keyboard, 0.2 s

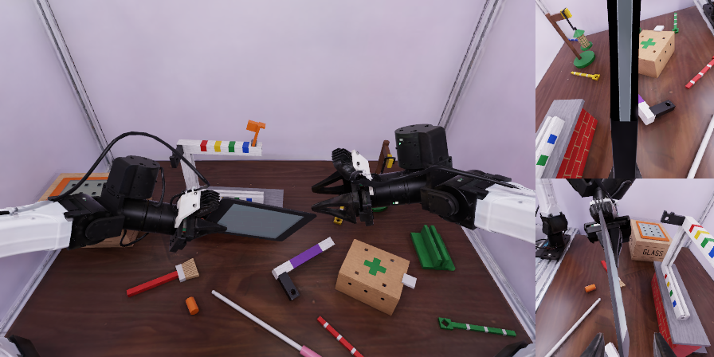R 89 387 411, -95 28 14, 8 -21 97, 39. L -103 465 410, 87 45 20, 7 30 -95, 4. Camera 663, -1 64 77, 100 1 0

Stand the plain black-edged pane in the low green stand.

R> f2 s2 l5 L> d20 f5 s3 k1 e1 x4
